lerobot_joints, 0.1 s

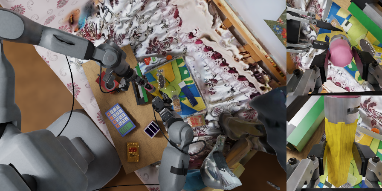R joints -11 48 -32 88 12 -18 -55, 522 -27 192, 17 62 -77, 96 5 26, 36. L joints 132 50 -73 -100 5 -17 11, 503 29 251, 24 -61 -75, -19 73 -65, 35. Camera 438 -45 1390, 2 5 -100, 78 -63 -1
{"right_j1.pos": -10.5, "right_j2.pos": 47.6, "right_j3.pos": -32.2, "right_j4.pos": 88.1, "right_j5.pos": 12.3, "right_j6.pos": -18.2, "right_j7.pos": -55.0, "right_grip.pos": 36, "left_j1.pos": 131.6, "left_j2.pos": 50.4, "left_j3.pos": -72.8, "left_j4.pos": -100.1, "left_j5.pos": 4.6, "left_j6.pos": -17.5, "left_j7.pos": 10.9, "left_grip.pos": 35}

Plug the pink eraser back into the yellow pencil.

{"right_j1.pos": -10.5, "right_j2.pos": 47.7, "right_j3.pos": -32.1, "right_j4.pos": 88.1, "right_j5.pos": 12.4, "right_j6.pos": -18.0, "right_j7.pos": -55.0, "right_grip.pos": 0, "left_j1.pos": 131.1, "left_j2.pos": 51.0, "left_j3.pos": -72.3, "left_j4.pos": -100.3, "left_j5.pos": 12.5, "left_j6.pos": -18.2, "left_j7.pos": 8.7, "left_grip.pos": 0}
